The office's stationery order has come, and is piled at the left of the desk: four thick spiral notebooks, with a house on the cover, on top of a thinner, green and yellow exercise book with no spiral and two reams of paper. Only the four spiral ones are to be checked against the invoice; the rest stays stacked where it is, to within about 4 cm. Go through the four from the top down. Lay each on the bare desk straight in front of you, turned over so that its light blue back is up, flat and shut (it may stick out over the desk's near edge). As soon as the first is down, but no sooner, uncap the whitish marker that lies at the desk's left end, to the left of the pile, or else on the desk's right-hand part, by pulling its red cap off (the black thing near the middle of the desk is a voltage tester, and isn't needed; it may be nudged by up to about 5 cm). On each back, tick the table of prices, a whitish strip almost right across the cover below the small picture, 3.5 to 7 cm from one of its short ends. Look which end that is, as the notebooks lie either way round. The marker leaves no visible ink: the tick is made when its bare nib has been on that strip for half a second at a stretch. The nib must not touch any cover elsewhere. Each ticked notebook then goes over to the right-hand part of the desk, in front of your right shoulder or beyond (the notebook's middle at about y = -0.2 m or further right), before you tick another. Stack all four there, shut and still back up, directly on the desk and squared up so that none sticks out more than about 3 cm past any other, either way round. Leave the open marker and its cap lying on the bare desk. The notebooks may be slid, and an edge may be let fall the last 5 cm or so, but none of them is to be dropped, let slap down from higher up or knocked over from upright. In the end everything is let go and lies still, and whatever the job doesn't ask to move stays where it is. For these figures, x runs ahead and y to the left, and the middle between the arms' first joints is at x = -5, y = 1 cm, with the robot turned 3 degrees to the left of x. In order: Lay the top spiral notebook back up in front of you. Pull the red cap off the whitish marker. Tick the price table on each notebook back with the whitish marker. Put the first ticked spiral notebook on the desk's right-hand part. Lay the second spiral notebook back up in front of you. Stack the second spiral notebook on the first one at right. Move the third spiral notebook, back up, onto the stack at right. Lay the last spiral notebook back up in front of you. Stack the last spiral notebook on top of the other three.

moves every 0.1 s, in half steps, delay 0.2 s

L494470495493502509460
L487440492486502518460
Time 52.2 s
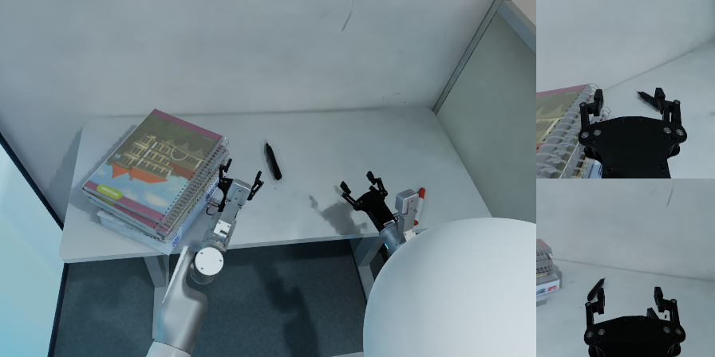C552 R573691400456491589590495543071e631703267 L504688402526491596594524477071e465699262

R468502498514494485473 L462400494482504532460
R436504497530486469473 L446392494475508541478
R414508496537482460483 L403406507474508547490
R406508495539482456500 L373434518472506551500
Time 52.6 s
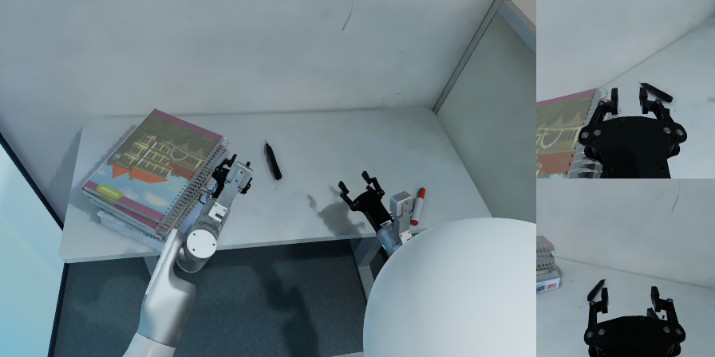C552 R569691400453488587588484545054e631703269 L500678401529511595588536469025e456692265

R402506495539480456500 L354464527470504551500
R404506495541480454500 L351478531472504549500
R406506497541480454500 L349490533472502547500
R404506497541480456500 L351494531470502547500
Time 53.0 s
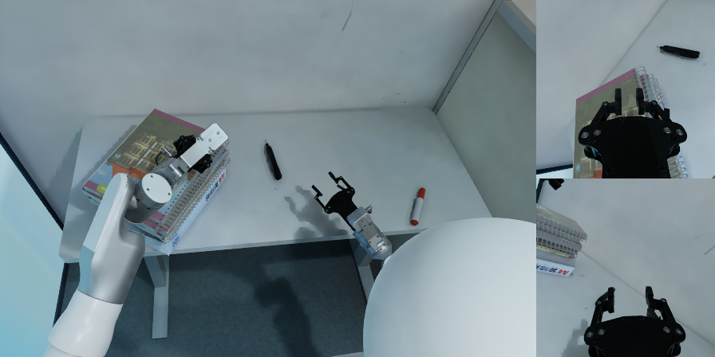C552 R549693398436482575569444545045e630701279 L476669404526543587568555452019e439670276

R402504497541480456500 L355500532470500547500
R402504495541480456500 L359504534472498547500
R402502495543480457500 L371516535472500547500
R402502497541480456500 L377520536473498545500
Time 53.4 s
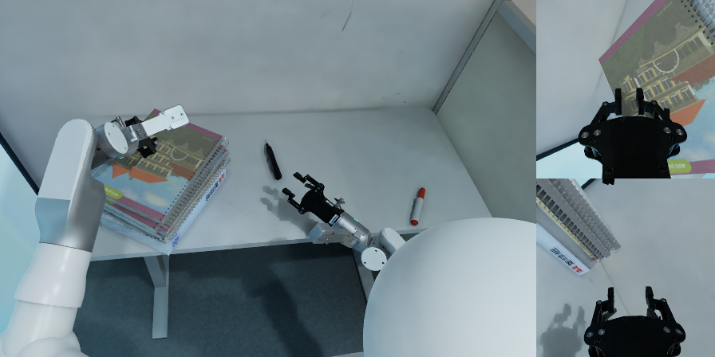C552 R530695397420486559538413530045e626697292 L445672410507568573546563437019e436652286

R410502496537482460500 L402518529476496535500
R420500497534484464500 L431512522483498528500
R456498499520490480500 L466504512492500515500
R488494501506498497500 L493498505
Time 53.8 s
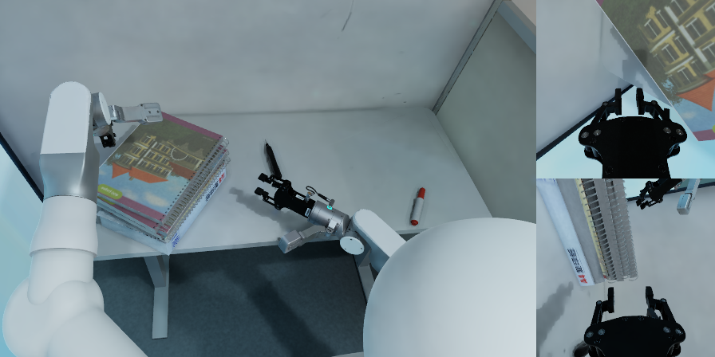C552 R510697396411498545505400506045e621692304 L421677415484579559527561426019e443641299

L502496502
hold
hold
hold
